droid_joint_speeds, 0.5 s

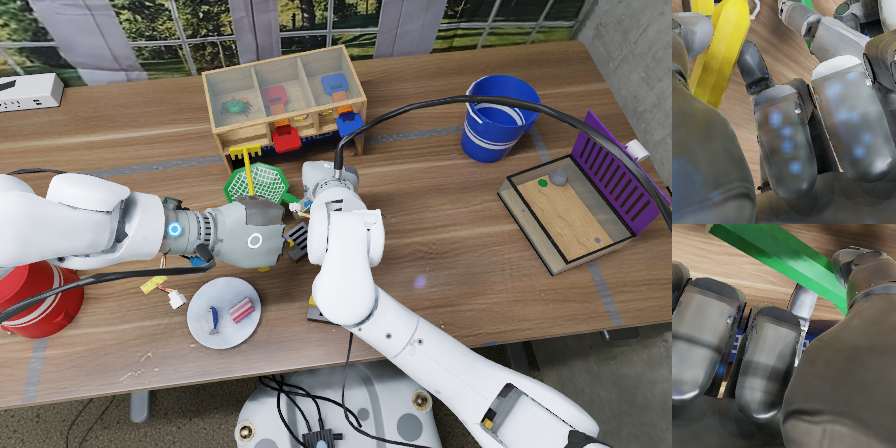R joints -38 -7 -45 -104 -85 -57 59, 555 4 98, 3 16 -99, -89 46 5, 15, tips -53 -149 231, -51 -173 232, -23 -143 136, -2 -144 133, 17 -150 125. L joints 13 59 47 -118 86 -59 3, 474 83 158, 68 4 -73, 5 -100 0, 15, tips -75 151 216, -75 176 218, -45 148 126, -24 151 123, -4 157 116. Camera 158 3 772, 46 -6 -89, -15 -99 -1

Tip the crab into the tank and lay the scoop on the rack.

[0.16, 0.06, 0.06, 0.17, 0.11, 0.07, 0.06, 1.00, 0.000, 0.000, 0.000, 0.000, 0.000, 0.000, 0.000, 0.000, 0.000, 0.000, 0.000, 0.000, 0.000, 0.000, 0.000, -0.21, -0.20, 0.12, 0.40, 0.33, -0.06, 0.35, 1.00, 0.000, 0.000, 0.000, 0.000, 0.000, 0.000, 0.000, 0.000, 0.000, 0.000, 0.000, 0.000, 0.000, 0.000, 0.000]
